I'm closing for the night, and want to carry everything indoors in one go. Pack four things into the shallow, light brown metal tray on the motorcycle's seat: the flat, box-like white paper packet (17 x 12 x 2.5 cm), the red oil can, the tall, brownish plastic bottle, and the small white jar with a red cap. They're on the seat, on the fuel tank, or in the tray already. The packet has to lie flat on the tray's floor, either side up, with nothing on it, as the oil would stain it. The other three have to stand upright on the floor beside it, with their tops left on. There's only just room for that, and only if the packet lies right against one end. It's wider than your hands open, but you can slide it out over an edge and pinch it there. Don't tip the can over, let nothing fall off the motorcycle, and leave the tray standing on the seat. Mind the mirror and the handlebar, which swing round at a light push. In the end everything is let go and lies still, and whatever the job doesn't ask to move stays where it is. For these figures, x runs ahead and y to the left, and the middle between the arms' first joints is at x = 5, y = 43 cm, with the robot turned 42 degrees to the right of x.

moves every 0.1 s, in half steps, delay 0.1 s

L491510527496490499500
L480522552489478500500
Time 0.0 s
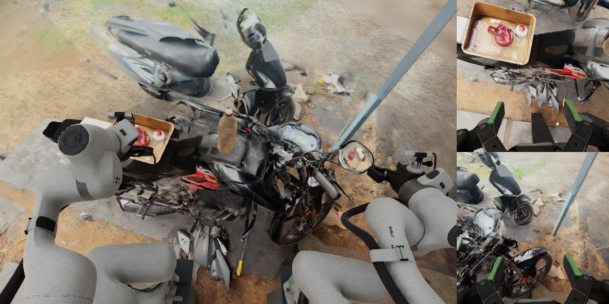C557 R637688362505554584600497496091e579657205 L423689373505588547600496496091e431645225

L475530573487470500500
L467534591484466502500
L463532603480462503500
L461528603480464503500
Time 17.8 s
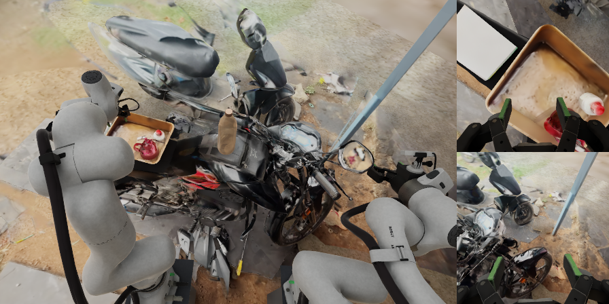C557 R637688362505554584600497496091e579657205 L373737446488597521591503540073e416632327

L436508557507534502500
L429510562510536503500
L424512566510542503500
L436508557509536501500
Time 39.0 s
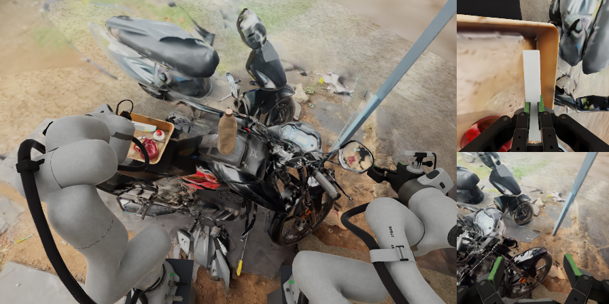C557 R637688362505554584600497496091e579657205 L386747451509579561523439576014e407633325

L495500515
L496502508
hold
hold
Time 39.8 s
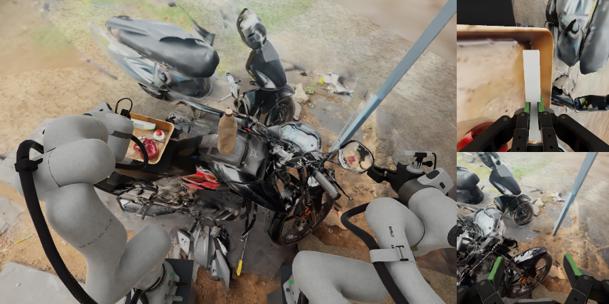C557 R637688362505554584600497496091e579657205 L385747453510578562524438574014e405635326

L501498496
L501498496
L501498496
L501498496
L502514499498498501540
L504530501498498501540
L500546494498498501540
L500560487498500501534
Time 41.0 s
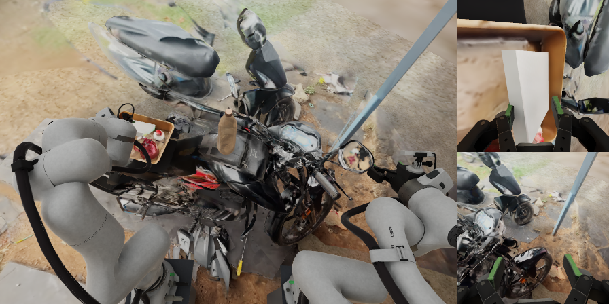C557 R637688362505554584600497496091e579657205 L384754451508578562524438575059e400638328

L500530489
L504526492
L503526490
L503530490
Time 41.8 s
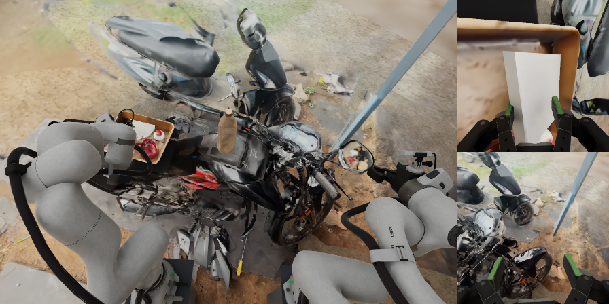C557 R637688362505554584600497496091e579657205 L383760450508578562524438575059e394642328

L506516494
L506512494
L506512494
L505512496
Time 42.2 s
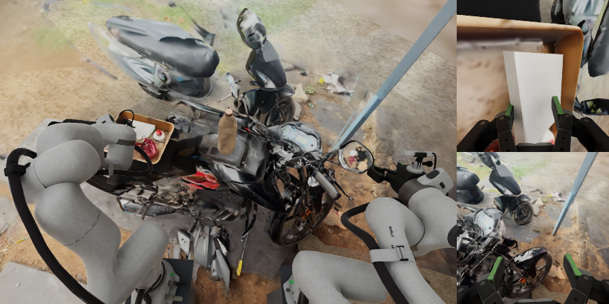C557 R637688362505554584600497496091e579657205 L383761449508578562524438575059e393643329

L503510497
L500506500
hold
hold
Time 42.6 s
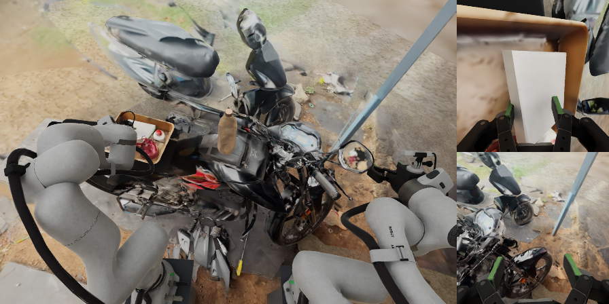C557 R637688362505554584600497496091e579657205 L384763449509578561524438575059e393643329

L497498503
L497496503
L497496503
L499498503
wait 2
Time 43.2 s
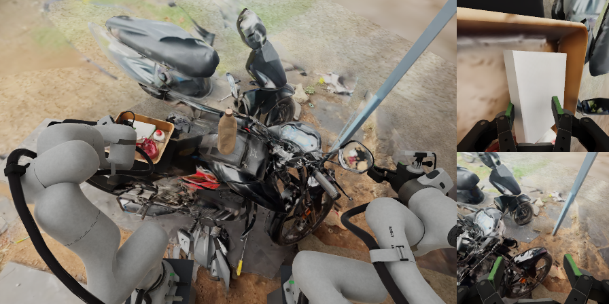C557 R637688362505554584600497496091e579657205 L383762449509578562524438575059e392643329

hold
L501500502
L501500504
L502500506
L503500508
L503502509
L505502509
L503502497
L501502485
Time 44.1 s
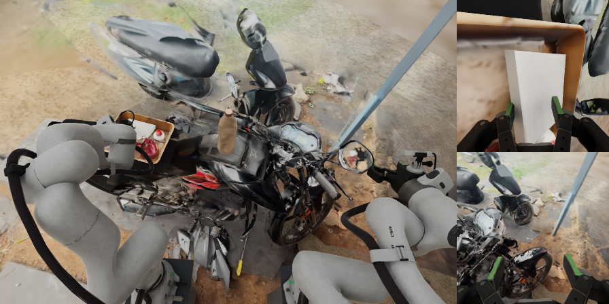C557 R637688362505554584600497496091e579657205 L383762449509578562524438575059e392643329

L499502475
L495502463
L497494461
L499486462
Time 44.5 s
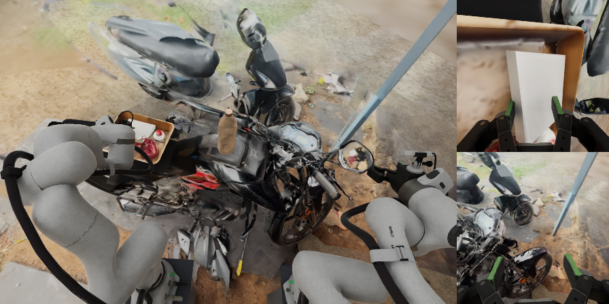C557 R637688362505554584600497496091e579657205 L382761448509577563524437574059e391643327

L505444462
L510404458497504503500
L515372452498512511500
L515356441495520517500
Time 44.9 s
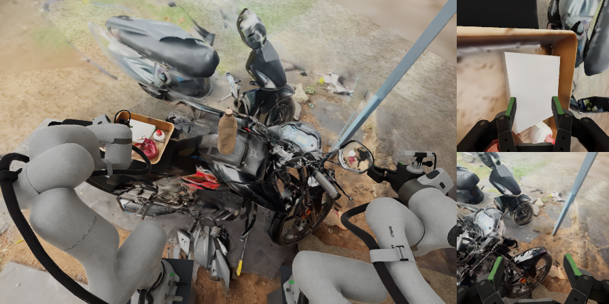C557 R637688362505554584600497496091e579657205 L381755448510576564525436572059e393640324

L513360429494526525500
L511372424494530530500
L506384423493536534500
L505392426492538537500
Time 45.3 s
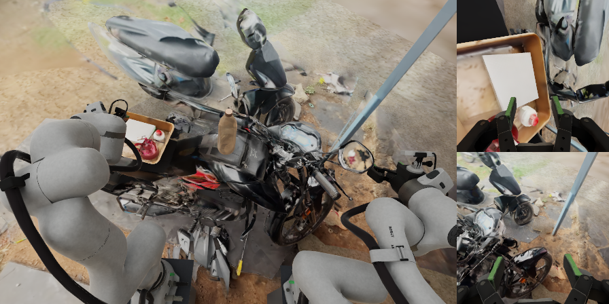C557 R637688362505554584600497496091e579657205 L383733446510575566541437566059e408628314

L502430435491528527500
L499466445490516519500
L498496452489508510500
L496512459489504506500
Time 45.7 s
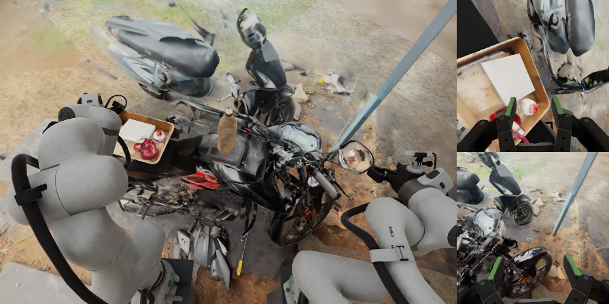C557 R637688362505554584600497496091e579657205 L384720442509575566556442559059e419622307

L495514463489504504500
L494512466491502503500
L495506470491502503500
L499500479494500502500
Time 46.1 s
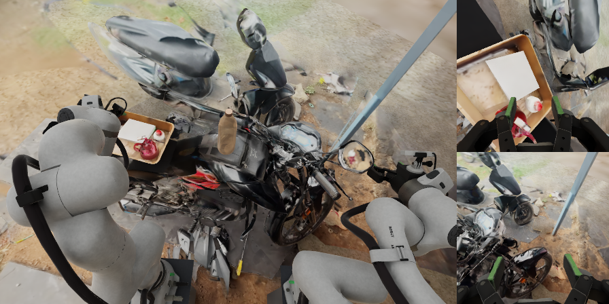C557 R637688362505554584600497496091e579657205 L383723439510577563558444559059e420622307

L503494486
L504494494
L504496499
hold
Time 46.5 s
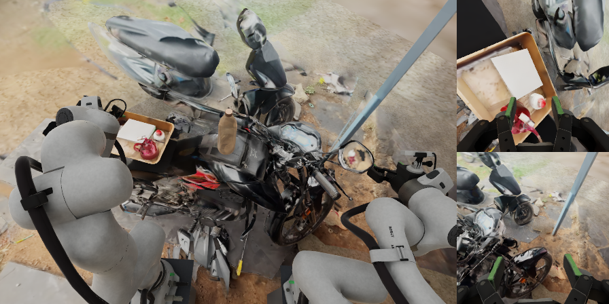C557 R637688362505554584600497496091e579657205 L383722436509578562559446560059e423621305

L502502506
L502504506
L502504506
L502504506
L502502506
L502502506
L500502506
L500502506
L500502506
L498502505
L498502505
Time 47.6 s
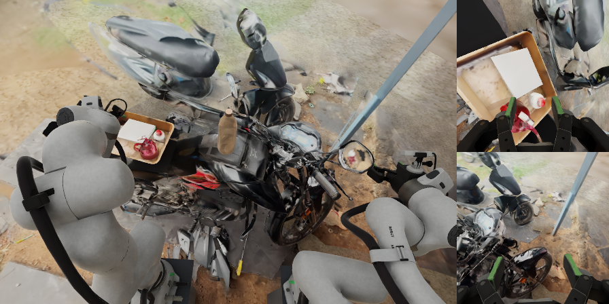C557 R637688362505554584600497496091e579657205 L384722436509578561559446560059e424621305

L498502505
L498500505
L498498505
L496496506
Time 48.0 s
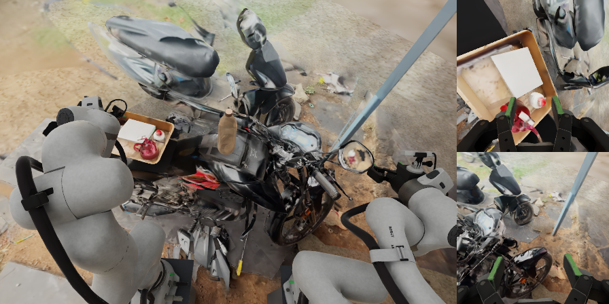C557 R637688362505554584600497496091e579657205 L384723436509578561558446560059e423621305

L498496505
L498496505
hold
hold
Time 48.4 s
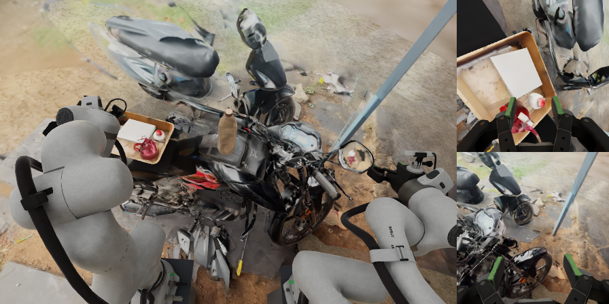C557 R637688362505554584600497496091e579657205 L383722437509578562558445560059e423621305

hold
hold
hold
L539476484499512509532
L578452470499526515532
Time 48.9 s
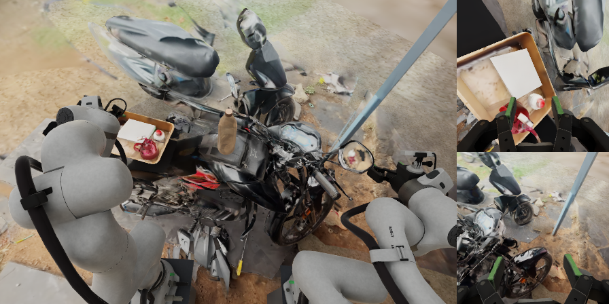C557 R637688362505554584600497496091e579657205 L383722437509578562558445560059e423621305

L600438458499532520532
L603428444499532520519
L596432431499528520505
L569452433497520516500
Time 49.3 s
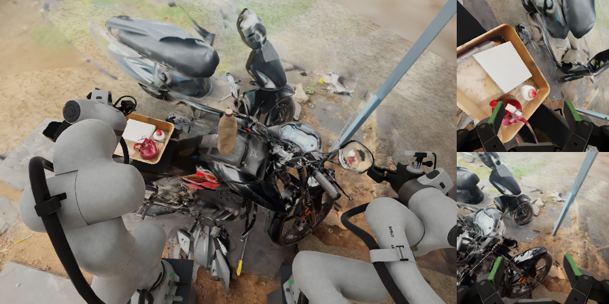C557 R637688362505554584600497496091e579657205 L396715437513578561570450550091e431620302

L565458434499520515500
L568462435499522515500
L577460436501526515500
L563466443502520512500
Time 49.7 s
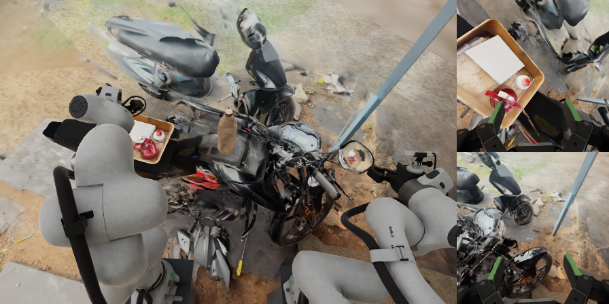C557 R637688362505554584600497496091e579657205 L406708432514580559579456542091e444619294

L566464442502520512500
L571464438503522514500
L581462437503526514500
L564470443502520512500
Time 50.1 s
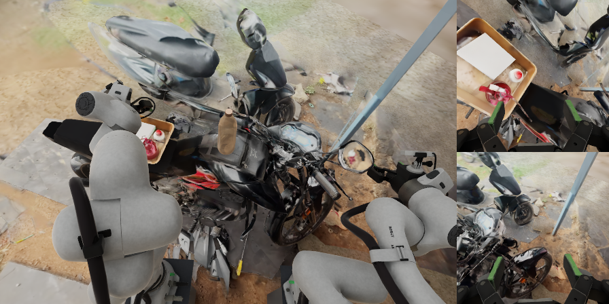C557 R637688362505554584600497496091e579657205 L416702428516580558586461532091e451621287

L566470440504520511500
L568470440505522513500
L577468436505526513500
L561474444504520511500
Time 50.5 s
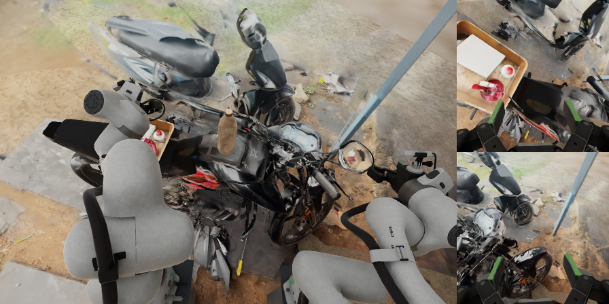C557 R637688362505554584600497496091e579657205 L427697424517580557592466521091e458622280

L563474443506520511500
L566476440507522512500
L577474436507526512500
L561482444506520511500
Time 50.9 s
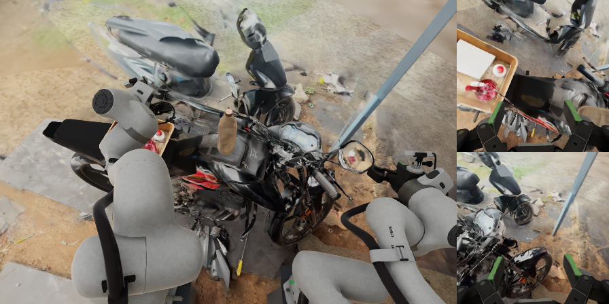C557 R637688362505554584600497496091e579657205 L437692421519580557595471509091e462625273

L562480442506520511500
L564482441507524512500
L574480439507528512500
L555486446506520511500
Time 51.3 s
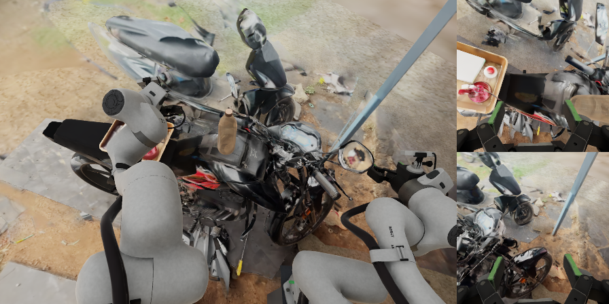C557 R637688362505554584600497496091e579657205 L448688417521579557597476497091e464627265

L558486443508520510500
L562486442509524512500
L573486438509528514500
L555490446508522510500
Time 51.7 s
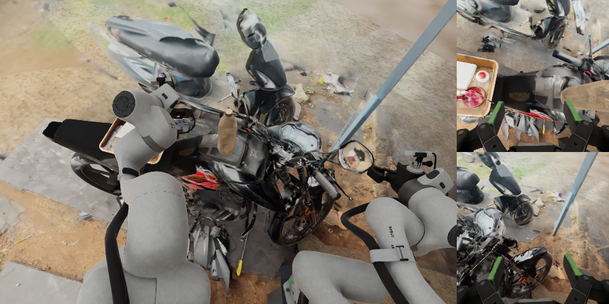C557 R637688362505554584600497496091e579657205 L458685413523578558597482485091e465630259

L556492444510522509500
L558492443510524509500
L570490441510528511500
L554494449509520507500
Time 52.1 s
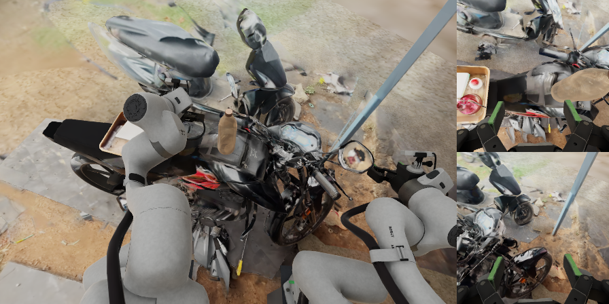C557 R637688362505554584600497496091e579657205 L469682408526577558596489473091e465632253

L556494448511522507500
L559496447512524509500
L566496447512526510500
L553500453512520509500
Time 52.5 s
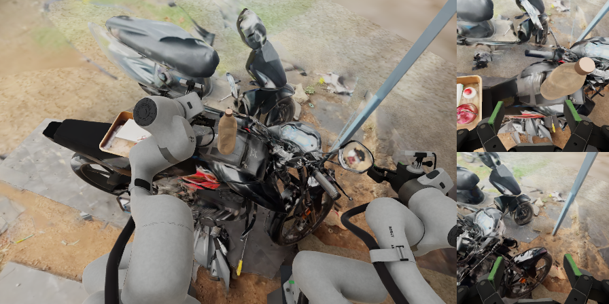C557 R637688362505554584600497496091e579657205 L480679404530576558592494461091e463634248

L546502456511518507500
L535504462511514507500
L528504466511512507500
L523506470511510507500
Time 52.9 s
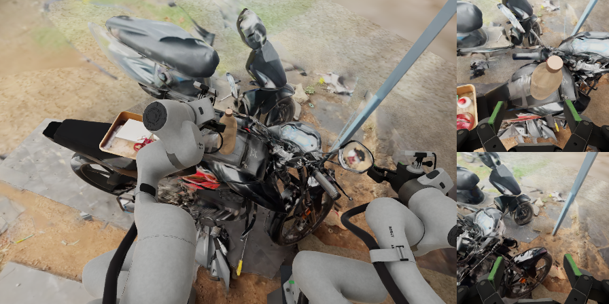C557 R637688362505554584600497496091e579657205 L489677399533574558587499452091e462636244

L518506474510508505500
L513508476508508504500
L509508478508506504500
L507508478508506504500
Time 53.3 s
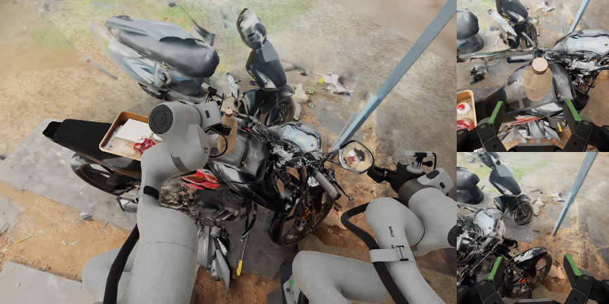C557 R637688362505554584600497496091e579657205 L493677398534574558585502447091e461636242

L507506478508506504500
L509506478508506504500
L504506482507502502500
L498506484506500500500
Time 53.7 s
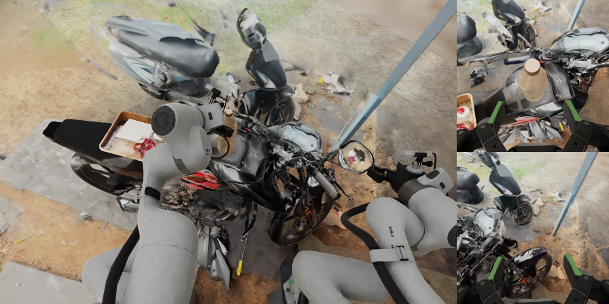C557 R637688362505554584600497496091e579657205 L496676396535573558583504444091e460637241

L493508486
L491508486
L491510486
L491510486
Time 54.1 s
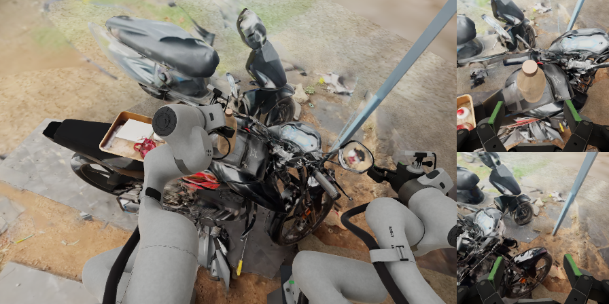C557 R637688362505554584600497496091e579657205 L496676396536573558583504444091e460637241

L489510487
L488506491
L492500495
L496498499
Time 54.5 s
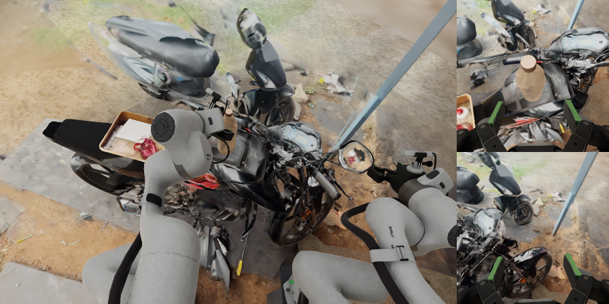C557 R637688362505554584600497496091e579657205 L496678394536572559583505444091e461639239

L497498503
L500500506
L500500506
L502500506
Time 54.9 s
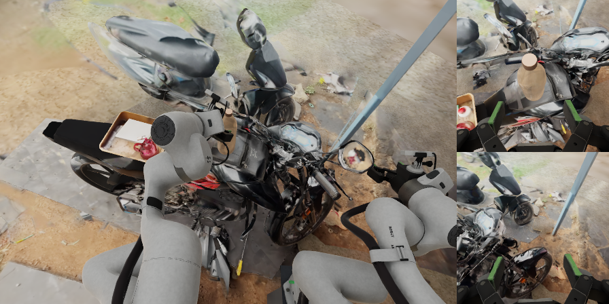C557 R637688362505554584600497496091e579657205 L495677394535571561583506445091e462640237

L504500505
L505498502
L507498502
L507498502
L507498502
L518514526
L528532547499504496500
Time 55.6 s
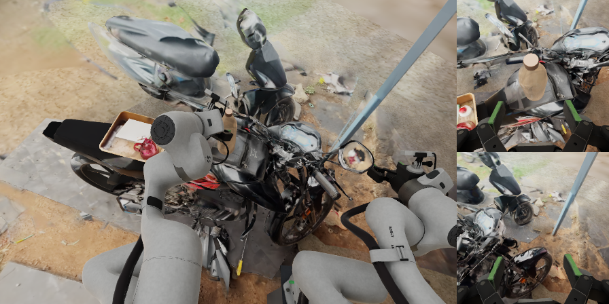C557 R637688362505554584600497496091e579657205 L495677394535572561583506445091e462640238

L535544568500502494500
L529542568500502494500
L529542562
L526536554
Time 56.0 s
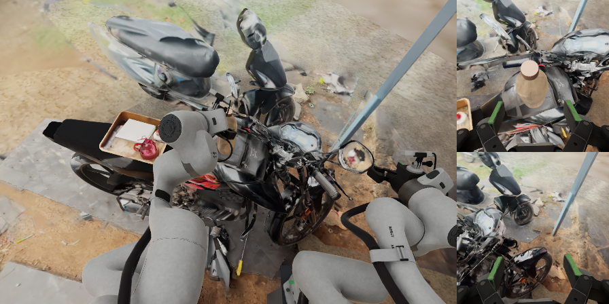C557 R637688362505554584600497496091e579657205 L498683401536571560583505444091e463636245

L524532544
L522528537
L520522531
L516518526
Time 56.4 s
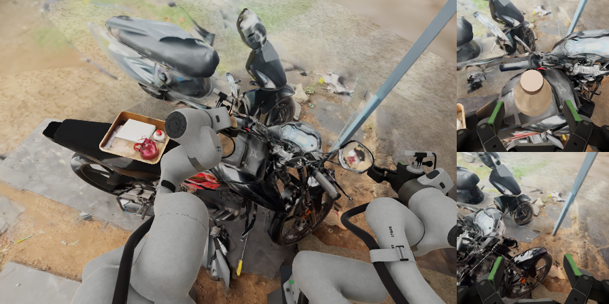C557 R637688362505554584600497496091e579657205 L501688406537571559583504444091e462631253

L513514523
L512512521
L512512521
L512512521
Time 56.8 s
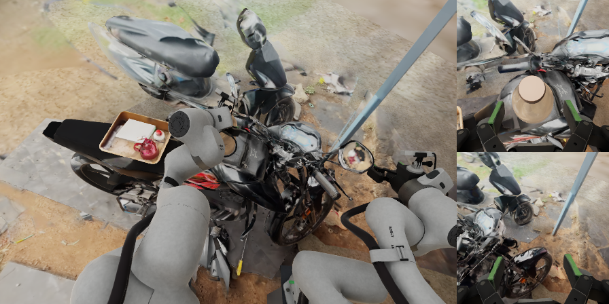C557 R637688362505554584600497496091e579657205 L503691408537571559583503444091e462629257

L511510517
L507506514
L506504511
L505500509
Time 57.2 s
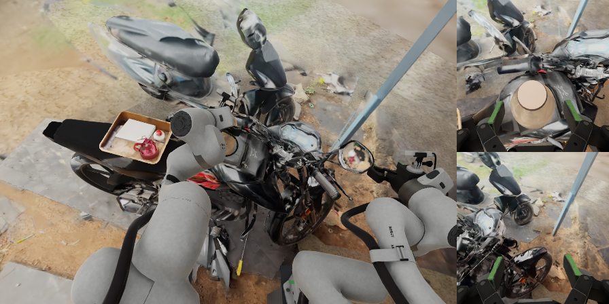C557 R637688362505554584600497496091e579657205 L504692410538571559583503444091e462628259

L505500507
L504500505
L503500503
hold
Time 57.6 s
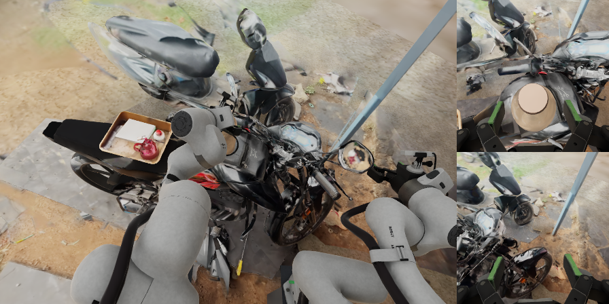C557 R637688362505554584600497496091e579657205 L504692411537571560583504444091e461628260

hold
hold
hold
hold
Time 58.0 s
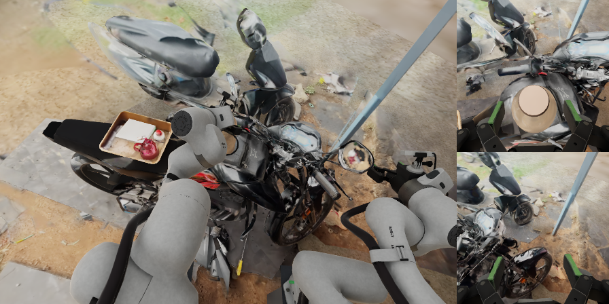C557 R637688362505554584600497496091e579657205 L504692411538571560583504444091e461627261

L501500497500500500460
L501500497500500500460
L501500497500500500460
L501500497500500500460
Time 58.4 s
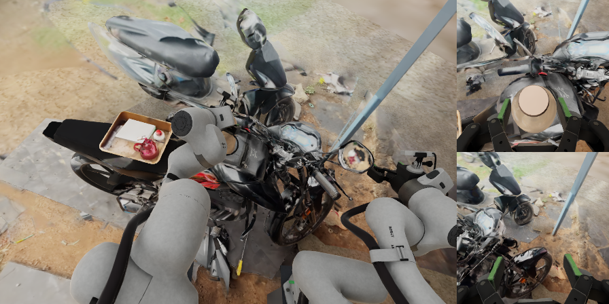C557 R637688362505554584600497496091e579657205 L504692411538571560583504444068e461627261

L501502497500500500460
L499502498500500500460
L499502498500500500460
hold
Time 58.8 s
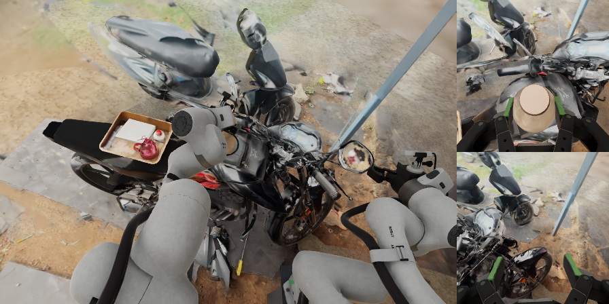C557 R637688362505554584600497496091e579657205 L505692411538570560583504444062e461627261

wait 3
L494458500
L491416499
L465400502
L436398500
L409430496498498505490
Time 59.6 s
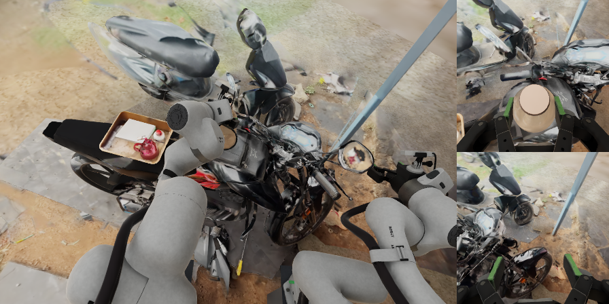C557 R637688362505554584600497496091e579657205 L503684413540569561582503443062e460627260

L398460494496496508490
L397480492497498510490
L423494487495500510490
L421498486495500510490
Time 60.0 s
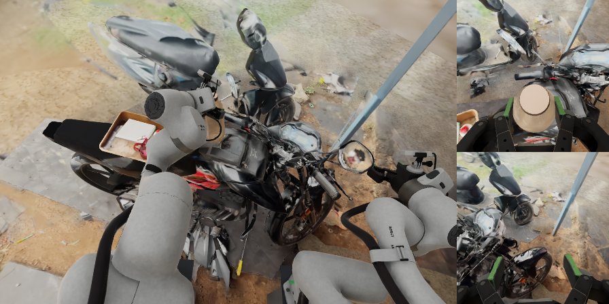C557 R637688362505554584600497496091e579657205 L490676416540568561583502444062e458627259

L416498486496500512490
L402498488496500512490
L421498486495500510490
L417498487495502510490
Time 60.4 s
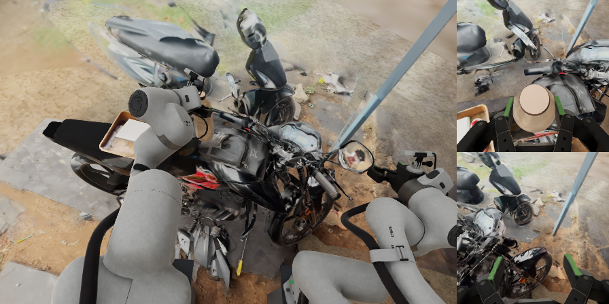C557 R637688362505554584600497496091e579657205 L479676417539568562583503444062e456626260

L413498489495502510490
L400498494495502510490
L419500493495500508490
L418500496493500509490
